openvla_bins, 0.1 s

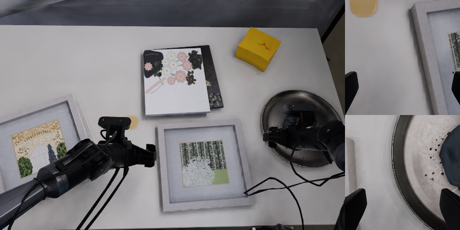R 311 65 852, -19 7 98, 98 6 19, 80. L -102 98 784, 26 6 97, 96 5 -26, 100. Camera 860, 4 -42 -91

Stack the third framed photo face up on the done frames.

118 133 124 131 122 126 200 137 131 130 127 127 124 255
